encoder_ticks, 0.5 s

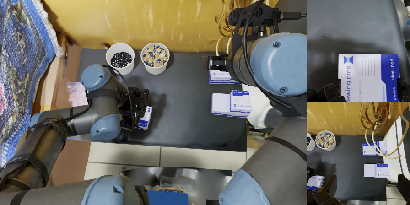R joints -41 -55 -111 -86 70 42, 371 -143 442, 46 0 -89, 4 -100 2, 88. L joints -77 -89 -143 -46 72 114, 340 93 51, -6 -34 -94, -98 17 0, 69. Camera 69 -3 1028, 32 5 -95, 8 -100 -3
1578,1426,790,1071,2845,2525,88,1177,1035,424,1519,2864,3349,69

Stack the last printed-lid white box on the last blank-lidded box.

1578,1426,790,1071,2845,2525,88,1082,983,492,1543,2863,3224,29
